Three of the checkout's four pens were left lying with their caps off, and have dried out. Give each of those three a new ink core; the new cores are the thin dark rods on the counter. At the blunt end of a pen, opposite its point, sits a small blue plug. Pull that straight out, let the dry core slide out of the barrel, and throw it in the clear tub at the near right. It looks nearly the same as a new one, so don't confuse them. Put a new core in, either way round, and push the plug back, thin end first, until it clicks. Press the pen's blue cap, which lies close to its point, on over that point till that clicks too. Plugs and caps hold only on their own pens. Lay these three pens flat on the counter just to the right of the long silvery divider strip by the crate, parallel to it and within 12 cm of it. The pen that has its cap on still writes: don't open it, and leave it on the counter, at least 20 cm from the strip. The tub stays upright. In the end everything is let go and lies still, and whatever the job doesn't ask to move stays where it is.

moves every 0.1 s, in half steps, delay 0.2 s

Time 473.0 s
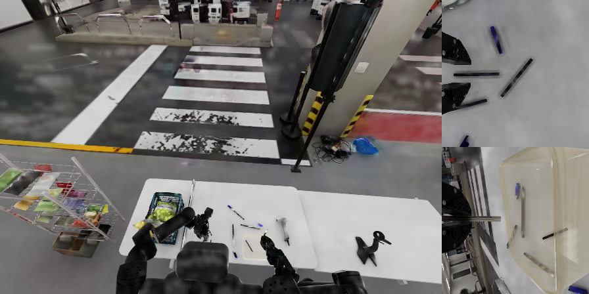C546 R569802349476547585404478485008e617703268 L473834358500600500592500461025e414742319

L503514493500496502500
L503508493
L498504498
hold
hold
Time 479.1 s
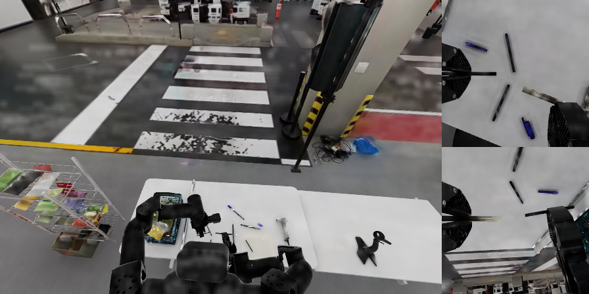C546 R507819360474547584504413550008e586739298 L472821360501600501526500403004e415712338

R476506504 Le507486505
R482506503 L499498506
R486506502
R486506502
R488506502
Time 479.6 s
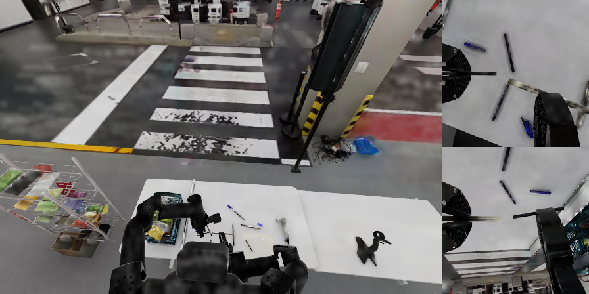C546 R503819361475547584504413550008e583741299 L471821360501600501526501403004e415710339

R488506502
R492504501
R496504501
hold
hold
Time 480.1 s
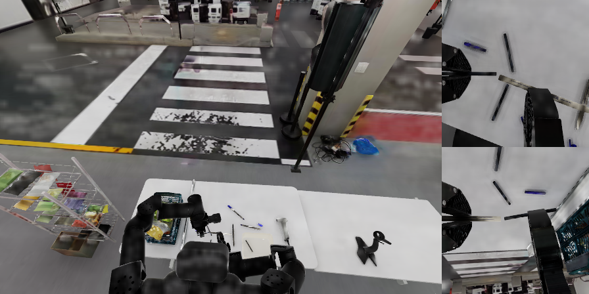C546 R500820361475547585504413550008e580743300 L472821360501600501526500403004e416710339

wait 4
L502500500498498502497
L502498500
L504498499
L506500499
L508500499
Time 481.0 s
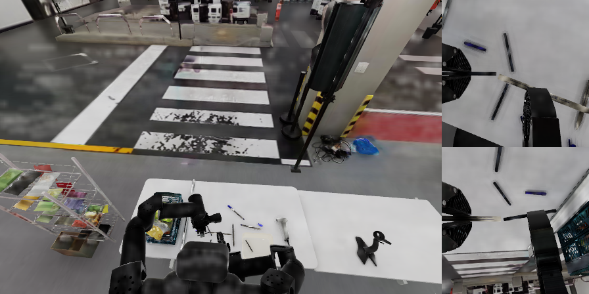C546 R500821361475547585504413550008e580743300 L472821360500600500526500404004e417710339

L510500496
L508500497
L507500495
L505498493e507490503
L505498493e507490503
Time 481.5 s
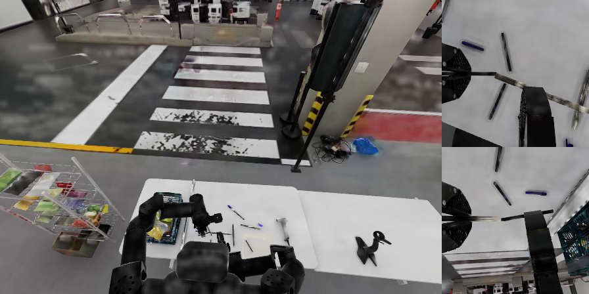C546 R500821361475547585504413550008e580743300 L473821360500600500527500404004e418710339

L504498497
L505500495
L504500499498514500497
L503500506498528500497
L504500510500532500497
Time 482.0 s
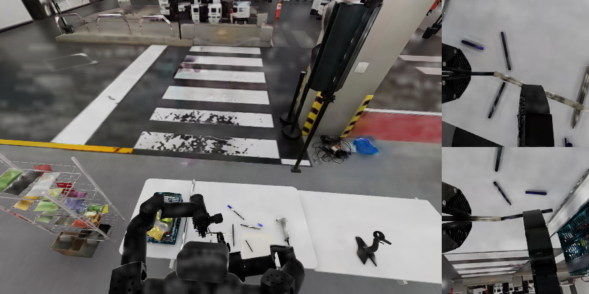C546 R500821361475547585504413550008e580743300 L474821360500600500523500403004e419708340

L504500510500532500497
L504500510500530502497
L502500510498528502497
L501500508498520502497
L497500505500508502497e498504498
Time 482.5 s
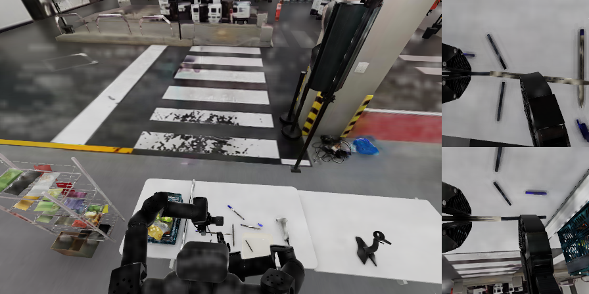C546 R500821361475547585504413550008e580743300 L475821363500600500498500400004e421703341

Le493510497
hold
hold
hold
hold
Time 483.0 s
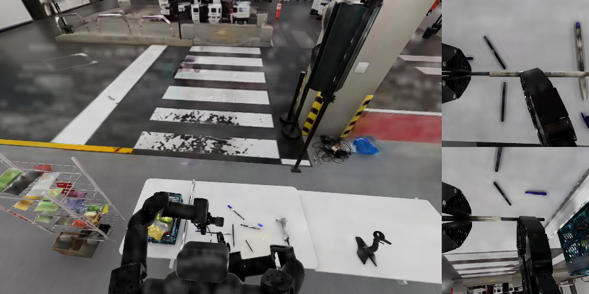C546 R500821361475547585504413550008e580743300 L475821364500600500491500400004e422703341

L512500498
L524500496
L532500497
L528502498
L518500499500498500515
L506500499500498500515e497516496
L502500500500500500512e491516495
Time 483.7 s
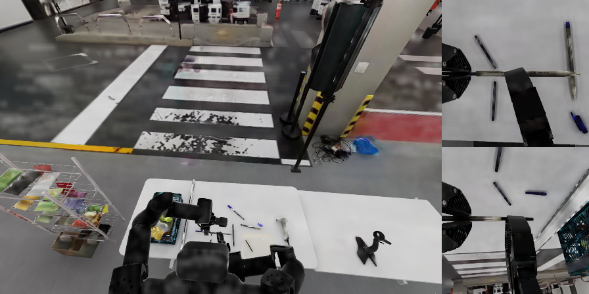C546 R500821361475547585504413550008e580743300 L480821363499600500491500400005e425704342

L503502495498500498506
R526500498 L491496497
R550500496 L476492502
R564500496 L451486508500500500509
R558498497 L434484508500500500508
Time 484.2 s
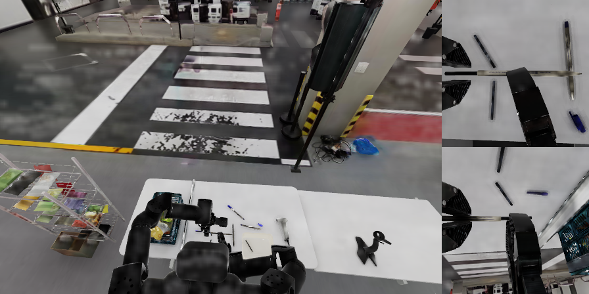C546 R505821361475547584504413550008e583741299 L479820363500600500492500400018e422705341

R538498498 L447490508502500502506
R516500499493512519494 L451496510
R500498500488522542494 L441498513e449494488
R504498501487528549494 L423500522e439492485
R508502501490520528494 L453502509
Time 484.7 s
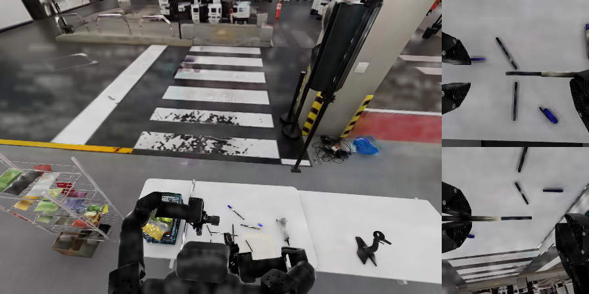C546 R512821360474547584516416552008e590738295 L467818365500600501491501400025e413702340

R506502501491520530494 L478526514498498498500
R502500502488524542494 L490546524
R509504503488524540494 L482554525
R509504503491518530494 L486544516
R506502501492516526494e503510469 L493536509
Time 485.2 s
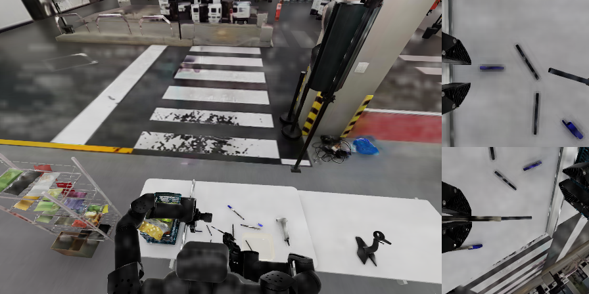C546 R512820360474547585557437552008e594739287 L458825371501600500492500400025e408704338

R506502499492516526494e501510469 L499532504
R506504497492516524494 L500528500
R506504499493512517494 L500522500
R504502501496508515494 L500518502
R504502501496508513494 L500516502
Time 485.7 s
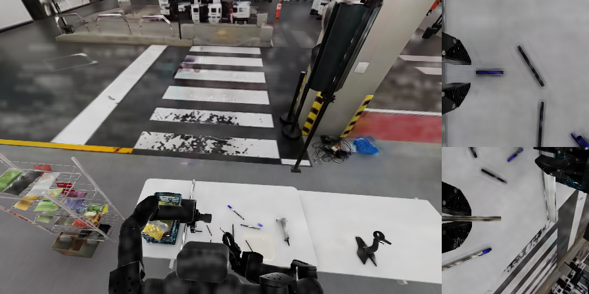C546 R512820360475547585575455548008e594741281 L457832373500600500492500400025e411709338

R504506499494508513494 L500516500
R502502500496508513494 L500516500
R504504499498508511494 L500514500
R502504500499504504494 L500508500
hold
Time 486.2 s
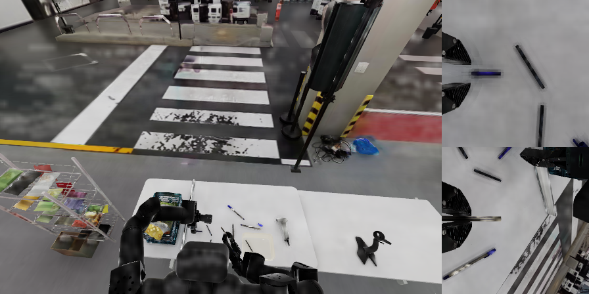C546 R512820360475547585583465544008e594741280 L457836374500600500492500400025e413711338

hold
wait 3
R502500500509482468494 L498508498500500500494
R502500500518464436494 L498516498500500500494
R496492503523458426494 L498524498500500502495
R492492501523456426494 L498528500
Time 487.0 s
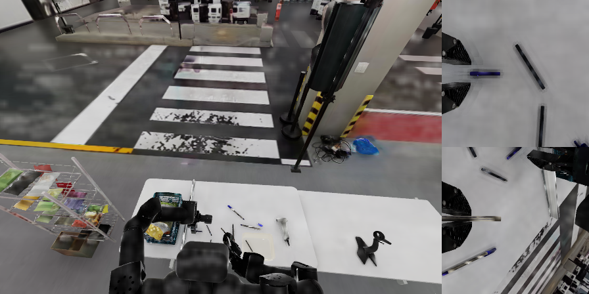C546 R513821360476547585567445550008e594741283 L457837373500600500492500400022e414713337

R489494498521456426494 L500526500
R494496499521456426494e473496549 L498522500
R465492499512474460494e467510534 L498514500
R445492499502492489494 L498508500
R432496503 L498504500500500500480
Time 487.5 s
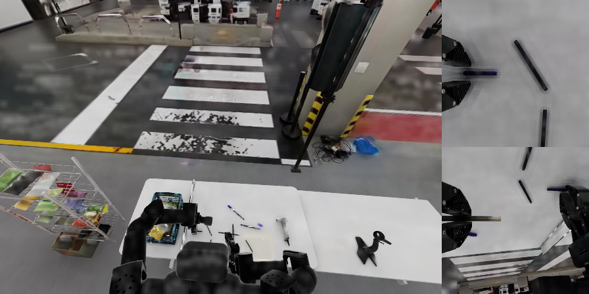C546 R513821361476547585507414550008e590740293 L457843373500600500492500400020e416716337

R434502506 L500502500500500500480
R462506502 L500502498500500500488
R488504498 L499502496500500500495
R504504499 L501472492500498500495
L502442488500496498495
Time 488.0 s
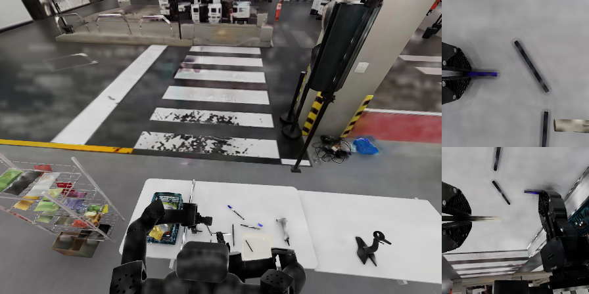C546 R500820361475547584504413550008e580744297 L457843374500600500492500400006e415716337

L506446499e470474503
L513448492502486498495
L518444471500474498495
L522446474501478496495
L529456477501476496495
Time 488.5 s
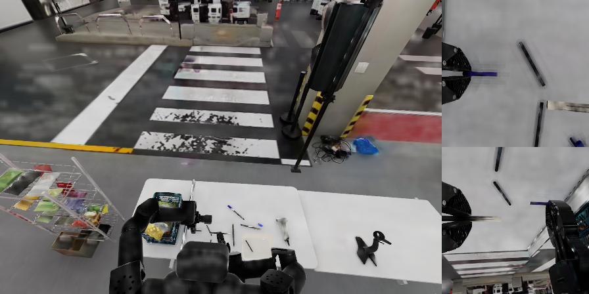C546 R500821361475547584504413550008e580744297 L458831369500600499504499400006e410713337

L530464473501474496495
L532470475501478496495
L530480483500486498495
L529490489500492498495
L527494494
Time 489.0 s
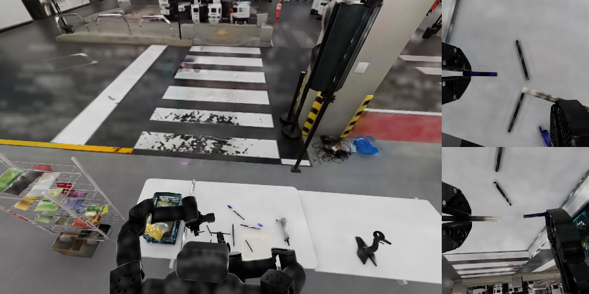C546 R500821361475547584504413550008e580744297 L464823363502600500523500403006e408714335

L518496497
L516494497500498498495
L514496498502496500495
L514496498
L517496495500498498495e514486510
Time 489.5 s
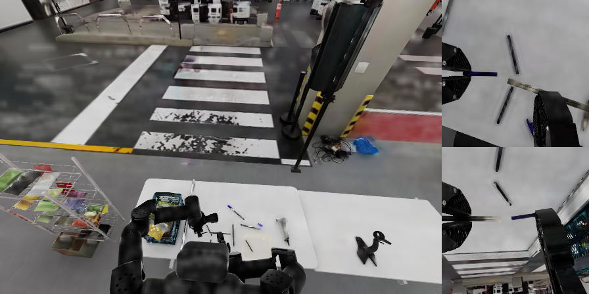C546 R500821361475547584504413550008e580744297 L469822361502600501525501403006e410716336

L512496498e510478511
L497496509
L497498505
hold
hold
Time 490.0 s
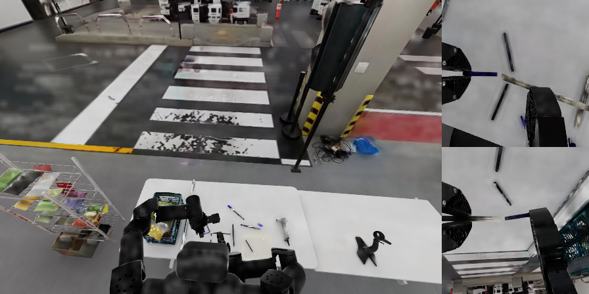C546 R500821361475547584504413550008e580744297 L471822360503600501526500403006e412715337

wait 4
L502500500500496500495
L504498499500494500495
L506500499
L508500499
L510500498e513488508
L510500498e513484508
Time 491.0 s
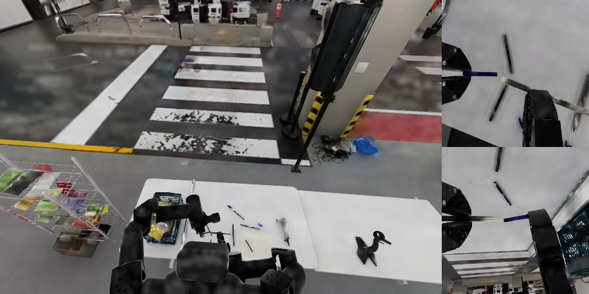C546 R500821361475547584504413550008e580744297 L472821360503600501528500404006e413715337

L503498504
L502498502
L504498499
L504498497
L504500497
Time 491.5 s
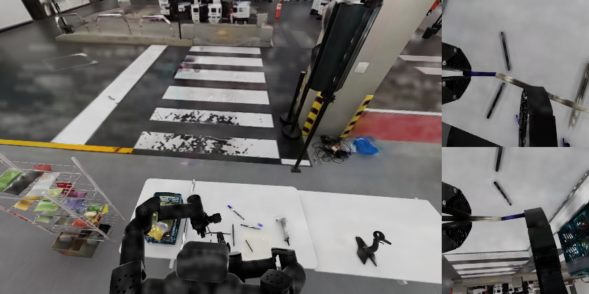C546 R500821361475547584504413550008e580744297 L473821360503600501528500404006e414713338

L505500495
L504500501500514500495e509478509
L504500510500528500495e512466512
L502498512500532502495
L504498512500530500495
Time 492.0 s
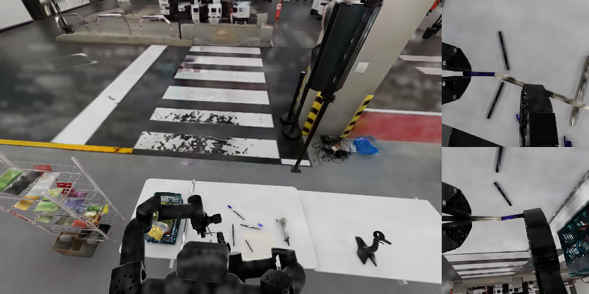C546 R500821361475548584504413550008e580744297 L474822361503600501519500402006e415711339

L503498506500518500495
L503500508500516500495
L506500511500524500495
L502500510500520500495
L499500504500508500495
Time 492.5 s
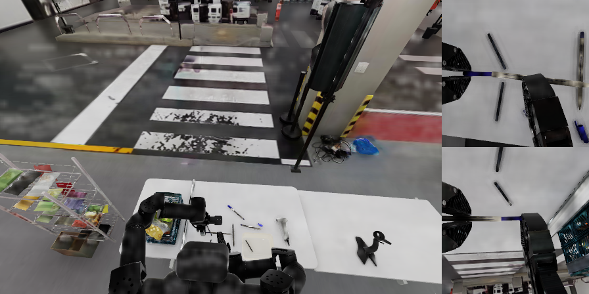C546 R500821361475548584504413550008e580744297 L475821363503600500500500400006e417706340

hold
hold
hold
L510500500
L520500499
L526500498
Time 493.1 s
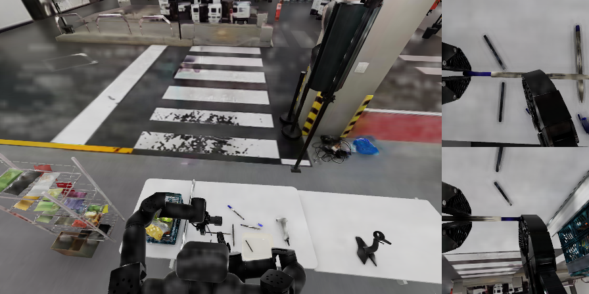C546 R500821361475547584504413550008e580744297 L475821364503600499494500400006e419704341

L526500498
R490496500500500502494 L532498497
R481492497501498504494 L538496494500502498495
R485494496 L528498496e506516497
R475490496501496506494 L532496495499502494495e499518496
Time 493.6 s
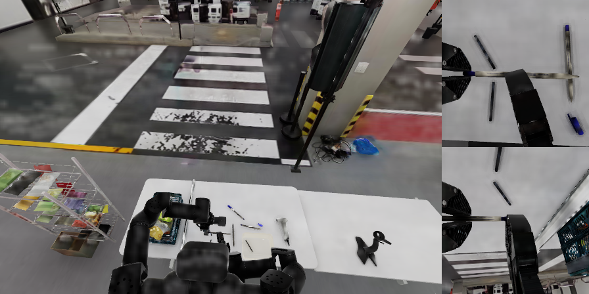C546 R500821361475548584504413550008e580745297 L480821363502600500494500400006e423705341

R465486495501496508494 L537494492499502492495
R469486495501496508494 L529492493501502494495
R471486494501496508494 L530492495501502492495
R471488494501496508494 L532492495499504492495
R471488496501496506494 L532494495499504492495
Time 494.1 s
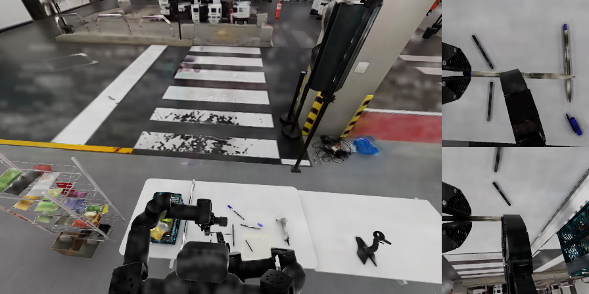C546 R499821361475548584504413550008e580745297 L481821363502600500494500400006e424707341

R473488496501496506494 L532494495501502492495
R479490497501498506494 L526494496501502494495
R485492496 L520496497
R489494498501498504494 L516496497499500496495
R494496499 L512498498
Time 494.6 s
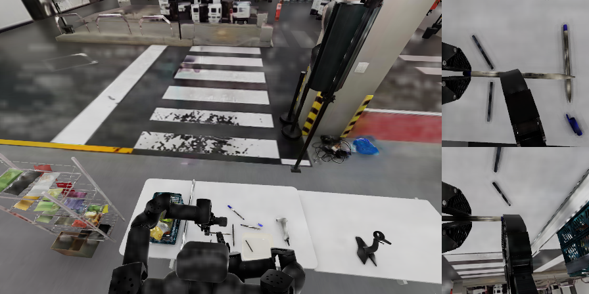C546 R499821361475548584504414550008e580745297 L481822363502600500493500400006e423707341

R498496500500500500494 L506498501
R504498501 L502500502500500498495
Le495514497
Le495514497
hold
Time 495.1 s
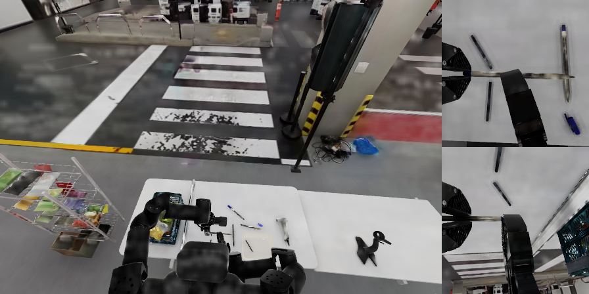C546 R500821361475548584504414550008e580744297 L482821363503600500493500400006e423707341

hold
hold
R500500498500500500514
R500500498500500500514
R500498498500500500511
R502500498500500500505
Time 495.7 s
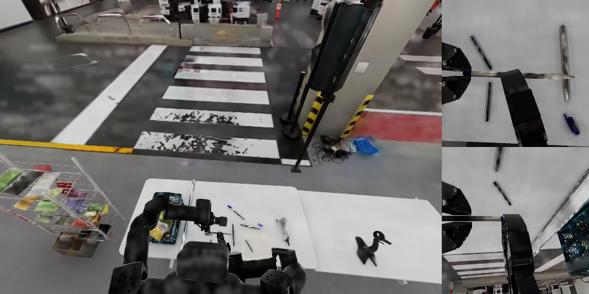C546 R500820361475548584504414550016e581744296 L482821363503600500494500400006e422709340

R523492478
R542484457498502498500
R535490462
R521494466486512504507
R522494462475520506507
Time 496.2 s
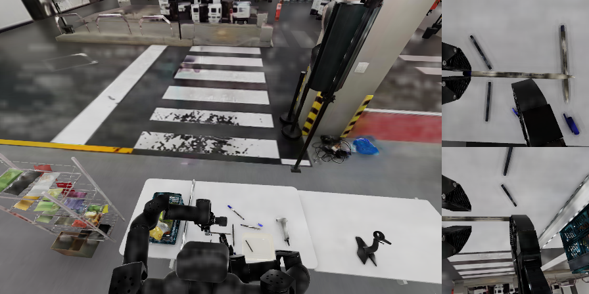C546 R505818356475548584504414551020e585743293 L482821363504600500494500400006e421709340

R515494467471524509505 L472490502
R506496477471524511500 L444482505e444490495
R501500484475522510500 L430472507e434482490
R498498490479518509500 L438468502
R499500492483516507500 L446466504
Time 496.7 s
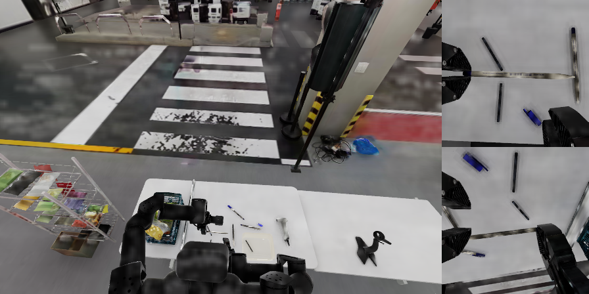C546 R509818348486565575519428566026e586745288 L474819364503600500494500400006e415707339

R499502492479520509500 L442468505
R496506488474522514500 L440466503
R497506492474524516500 L462478504
R497508492476526516500 L488492502
R496510490474526516500 L503500495
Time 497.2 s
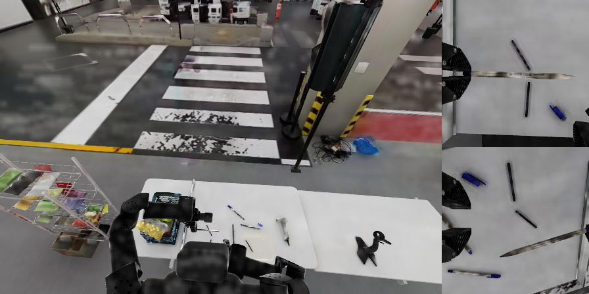C546 R508820345491579560539447575026e581750283 L459811366503600500494500400006e402700337

R498514490474524516500e482512491 L502500498
R497514494477524518500e489508496
R500514500478526518500
R495516497479526520500
R495520493477526522500
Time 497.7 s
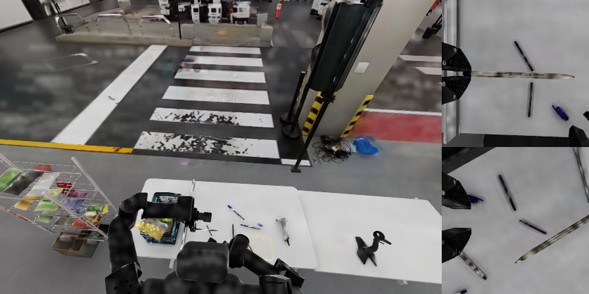C546 R506823342489589544562472574026e577754279 L459811365504600500494500400006e401699336

R493526493477524524500e508496497
R491530495479524524500e516492501
R507522503489514510500
R504518499496506503500
R497520496496504503500
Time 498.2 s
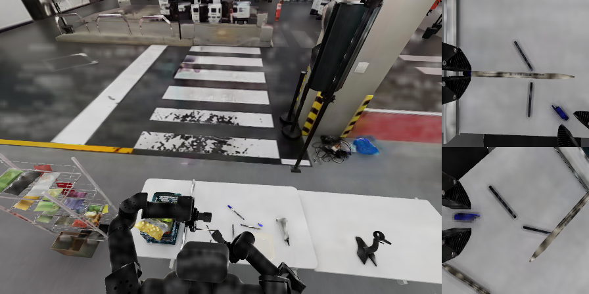C546 R503828341479593532577496563026e576755277 L459811365504600500494500400006e401699336

R497524494e509494509
R499520496498502502500e512492510
R502516500498502500500
R502516498498502500500
R498516498498502502500
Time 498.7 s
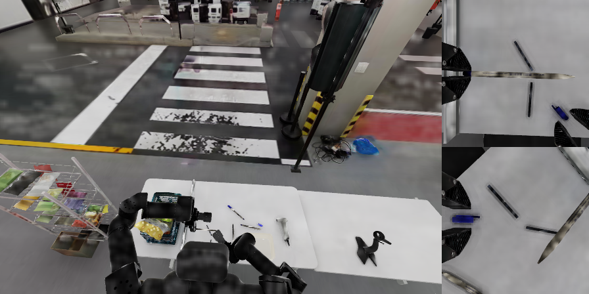C546 R503833340478593531579499561026e577754277 L459811365504600500494500400006e401699336

R498514498
R502508498
hold
hold
hold
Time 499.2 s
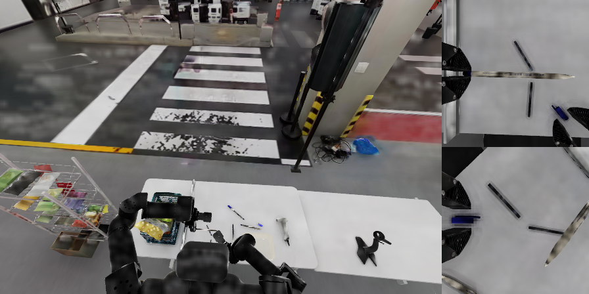C546 R503835340477593530580500561026e577755277 L459811365504600500494500400006e401699336

R502508498498504500500
R502514498498506500500
R502524498
R502530500
R501530496
R499526496
R500518500
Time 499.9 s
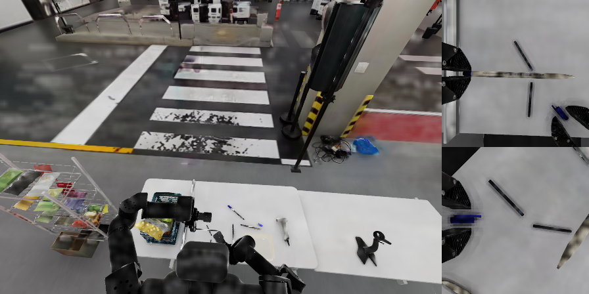C546 R503840340478593530581500558026e577755276 L459811365504600500494500400006e401699336

R500510500
R500504502500502500474
R500502500500502500474
R500502498500500500482
R499504494498500500489
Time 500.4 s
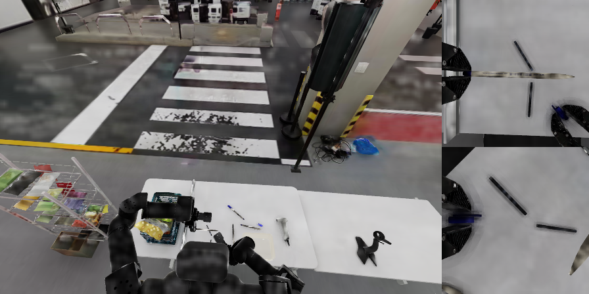C546 R503842340478593531582500558012e576755276 L459811365504600500494500400006e401699336

R506474497498500500489
R510444498498500500489
R508450511
R519454517508496497490
R535448515509490491490
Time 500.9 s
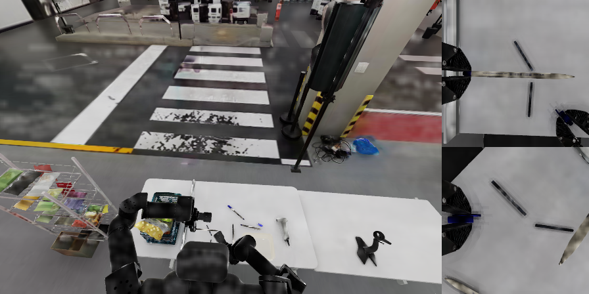C546 R504836340478593530582501558012e578754277 L459811365504600500494500400006e401699337

R534446521509490491490
R532456525514486488490 L524514498
R534464523517480481490 L550528496
R529474518517478481490e536468533 L566536492
R521480517518480485490e535466531 L564536494
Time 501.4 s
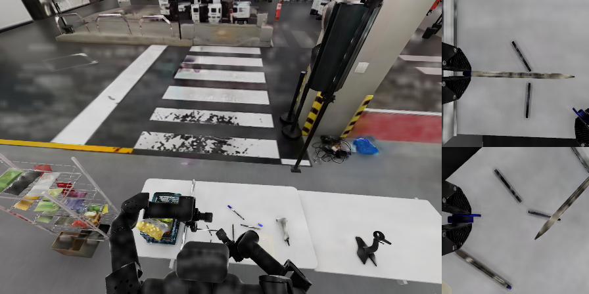C546 R512826343484592535575489565012e582751279 L462813365503600500494500400006e404701337

R522486513514482488490 L558532495
R520486511516480485490 L560526495
R525484516522478482490 L562524496
R524488512524474484490 L540514498
R524490510524474484490 L510506500
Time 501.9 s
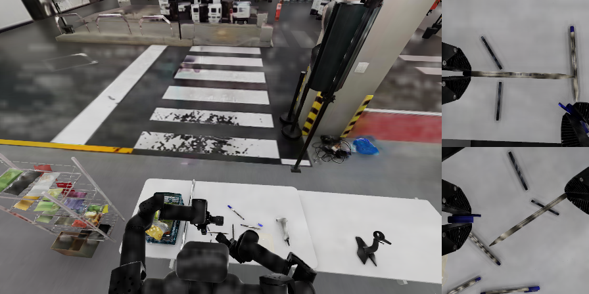C546 R519822348490587548558465574012e590743284 L480821363504600500493500400006e418709340

R523492506522476484490 L496502503e497512496
R520492509522476486490 Le497514496
R522494509524474488490
R521496507524474488490
R521500505524476488490
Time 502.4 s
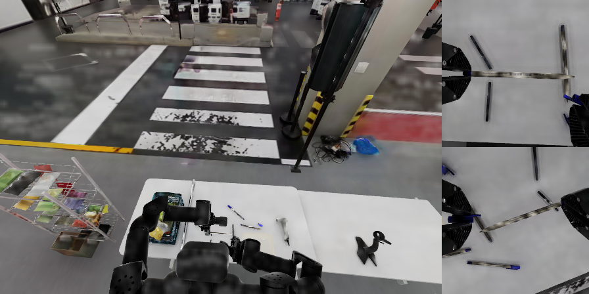C546 R525819352488575565536442573012e598736285 L482822363503600500494500400006e421712339

R520500509525476490490
R524504508525476490490
R526506510525478492490
R524508510525478492490
R522508511523480492490
